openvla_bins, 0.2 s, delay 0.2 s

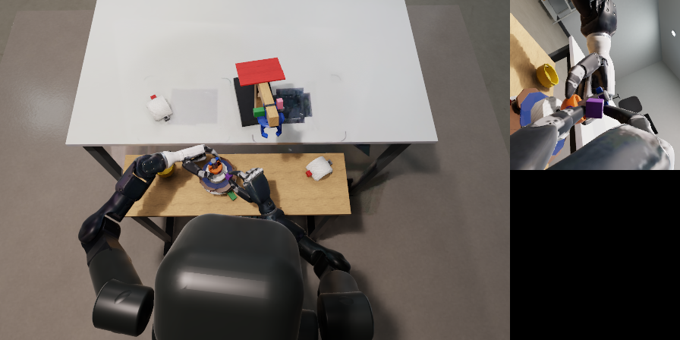R -81 18 1057, -88 -42 23, 17 -72 -68, 15, tips -1 93 167, 6 134 172, -6 102 117, -26 105 118, -44 107 116. L -131 -10 1117, 80 49 35, 37 -86 36, 46, tips -6 72 182, -5 139 187, 9 98 122, 27 101 123, 45 104 119. Camera 1085, 0 -37 -93

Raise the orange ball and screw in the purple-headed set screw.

128 128 128 128 128 128 0 128 128 128 128 128 128 128 128 128 128 128 128 128 128 128 129 125 121 130 126 128 102 128 128 128 128 128 128 128 128 128 128 128 128 128 128 128
